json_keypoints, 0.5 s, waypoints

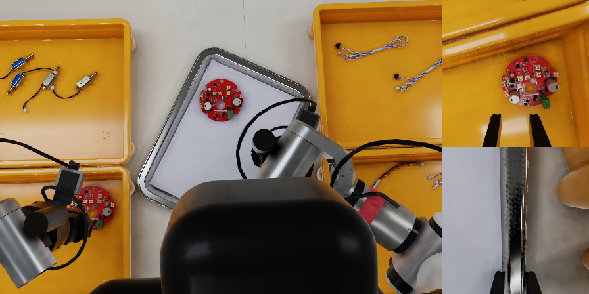R 283 -122 29, 12 -7 -99, -47 -88 0, 19. L 187 297 85, 34 -9 -94, -27 -96 0, 28. Camera 141 9 1105, 16 -1 -99, -4 -100 0
{"right": {"points": [268.7, -113.9, 147.9, 292.4, -104.8, 29.0, 274.4, -138.9, 29.1]}, "left": {"points": [146.6, 307.7, 197.0, 180.5, 273.5, 84.6, 193.3, 319.9, 84.6]}}

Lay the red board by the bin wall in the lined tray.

{"right": {"points": [268.6, -113.8, 147.8, 288.0, -113.0, 29.0, 278.7, -130.6, 29.0]}, "left": {"points": [146.7, 308.4, 146.1, 179.9, 273.3, 33.4, 193.4, 321.2, 33.5]}}
